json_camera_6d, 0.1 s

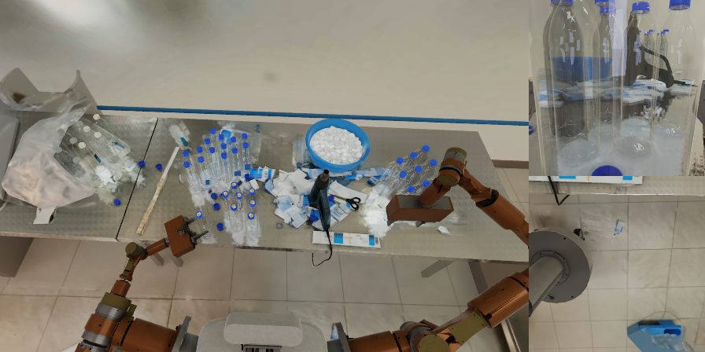R 453 153 984, 1 52 85, 100 3 -3, 84. L -266 209 1300, 89 -44 5, 41 76 -51, 69. Camera 1304, 1 -56 -83
{"right": {"position": [0.453, 0.153, 0.984], "rotation": [0.043, -0.852, 0.522, 0.999, 0.033, -0.028], "gripper": 0.084}, "left": {"position": [-0.266, 0.209, 1.300], "rotation": [-0.188, -0.477, -0.858, 0.405, 0.758, -0.511], "gripper": 0.069}}

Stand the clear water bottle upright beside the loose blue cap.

{"right": {"position": [0.453, 0.153, 0.984], "rotation": [0.041, -0.852, 0.522, 0.999, 0.031, -0.028], "gripper": 0.084}, "left": {"position": [-0.266, 0.209, 1.299], "rotation": [-0.188, -0.477, -0.859, 0.405, 0.759, -0.510], "gripper": 0.084}}
